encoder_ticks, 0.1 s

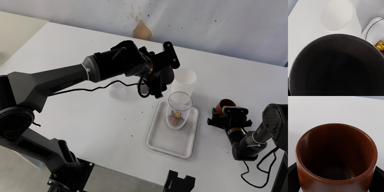R joints 19 123 -28 2 -67 1, 398 -190 34, 90 22 -37, 24 -97 1, 75. L joints -40 81 -69 16 47 13, 317 87 244, 57 -20 -80, -74 -54 -40, 79. Camera -125 1 727, 58 18 -80, 29 -96 0
2270,3444,1729,2073,1280,2055,75,1593,2967,1265,2231,2584,2190,79

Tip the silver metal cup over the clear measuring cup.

2277,3446,1729,2072,1291,2059,100,1475,3065,1130,2391,2733,2212,67
